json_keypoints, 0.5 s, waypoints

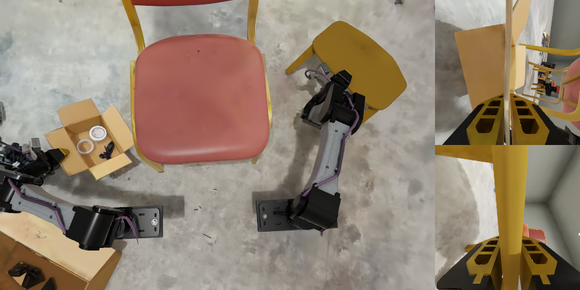R 490 -543 244, 68 -73 -11, 8 -8 99, 16. L 240 532 196, 58 -61 -53, 28 -46 84, 5. Camera 62 -8 1170, 19 -3 -98, -5 -100 2
{"right": {"points": [409.1, -455.1, 257.7, 488.9, -541.1, 226.3, 491.7, -544.0, 262.5]}, "left": {"points": [170.0, 605.5, 259.9, 243.4, 526.2, 206.2, 236.4, 537.6, 185.5]}}

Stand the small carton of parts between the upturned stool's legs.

{"right": {"points": [412.7, -453.3, 285.2, 492.6, -542.1, 269.8, 493.2, -542.7, 289.7]}, "left": {"points": [191.4, 588.7, 286.0, 275.6, 507.7, 256.8, 271.6, 512.9, 237.9]}}
